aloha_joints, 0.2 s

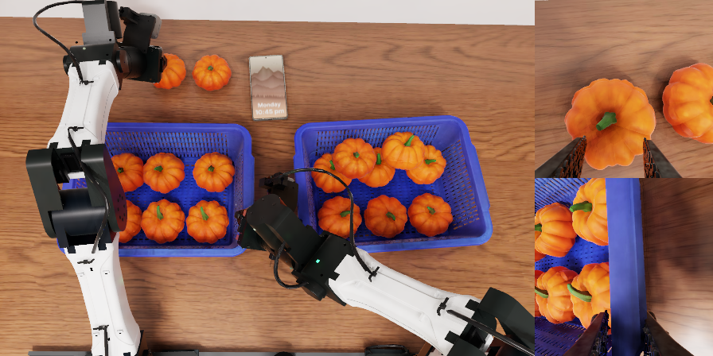R joints 52 91 46 -1 4 59, 267 65 93, 50 50 -71, 1 -82 -57, 17. L joints 5 138 117 -35 19 12, 599 260 92, 57 -25 -78, -24 -96 14, 35. Camera 46 35 896, 35 -1 -94, 1 -100 1
[0.081, 2.402, 2.044, -0.612, 0.336, 0.202, 0.40, 0.900, 1.588, 0.806, -0.010, 0.073, 1.026, 0.19]

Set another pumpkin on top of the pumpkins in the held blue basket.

[0.074, 2.505, 2.152, -0.575, 0.333, 0.195, 0.40, 0.900, 1.588, 0.806, -0.010, 0.073, 1.026, 0.00]
